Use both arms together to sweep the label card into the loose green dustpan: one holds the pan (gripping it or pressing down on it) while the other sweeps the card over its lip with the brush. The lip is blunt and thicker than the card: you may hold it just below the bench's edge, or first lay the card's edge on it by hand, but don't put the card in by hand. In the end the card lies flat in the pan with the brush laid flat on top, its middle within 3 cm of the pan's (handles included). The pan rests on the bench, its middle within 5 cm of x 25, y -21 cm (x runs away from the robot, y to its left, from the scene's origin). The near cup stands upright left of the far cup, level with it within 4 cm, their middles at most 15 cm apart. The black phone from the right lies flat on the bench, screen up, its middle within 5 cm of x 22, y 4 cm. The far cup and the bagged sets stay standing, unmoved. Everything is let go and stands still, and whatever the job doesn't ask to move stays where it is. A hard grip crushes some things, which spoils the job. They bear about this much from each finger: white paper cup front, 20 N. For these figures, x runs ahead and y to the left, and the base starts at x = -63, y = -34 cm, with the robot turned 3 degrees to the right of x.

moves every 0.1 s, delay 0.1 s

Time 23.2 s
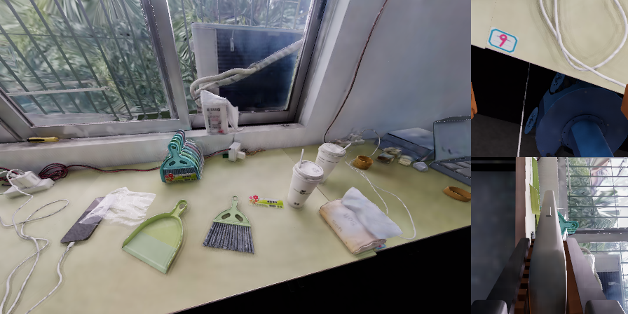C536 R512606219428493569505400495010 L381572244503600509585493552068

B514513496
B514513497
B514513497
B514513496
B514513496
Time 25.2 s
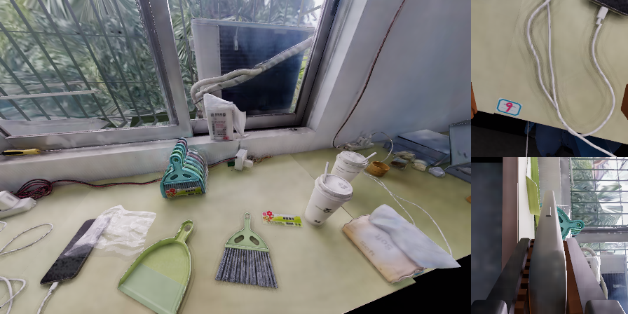C536 R512606219428493569505400495010 L381572244503600509585493552068

B515513496
B515513497
B511509497
B507506498
hold
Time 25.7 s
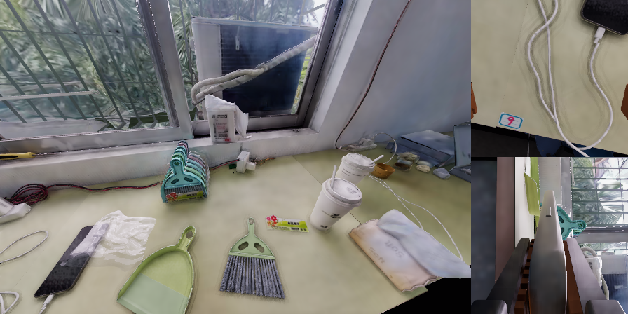C536 R512606219428493569505400495010 L381572244503600509585493552068

hold
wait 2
L515504508499504500500
L531507516498509500500
L547511524496514500500
L557513530496516500500
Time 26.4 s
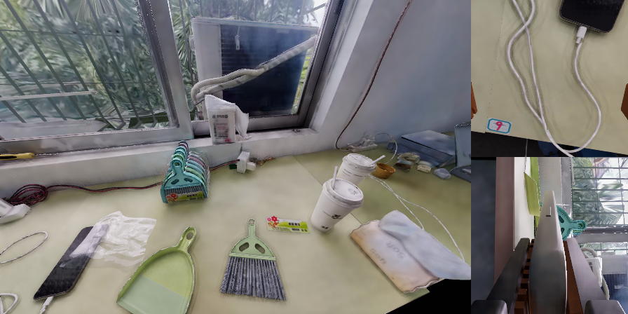C536 R512606219428493569505400495010 L392574251504600506590494542068

L560515532496517501500
L560515532495517501500
L561514531495517501500
L562514531496518501500
L562515531496518501488
